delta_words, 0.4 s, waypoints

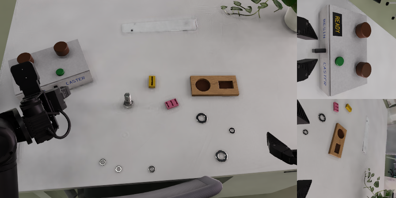R 355 631 255, -28 59 76, 93 -2 37, 108. L -290 683 380, -24 76 60, 93 0 37, 41. Camera 767, 0 88 47, 100 0 0

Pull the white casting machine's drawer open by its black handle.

L left 9 down 39 away 32 ccw 1 close 2
